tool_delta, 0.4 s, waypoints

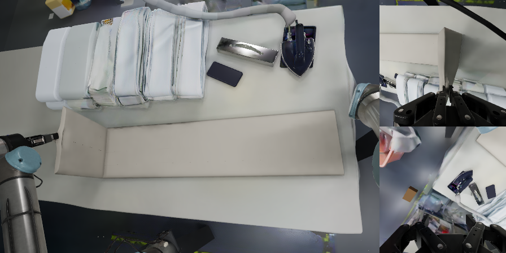R 333 623 606, -24 87 43, -87 0 -50, 87. L -738 689 212, 17 89 42, -98 18 0, 10. Camera 1058, -29 92 27, 95 31 0

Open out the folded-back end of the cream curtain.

L495531489505499498491
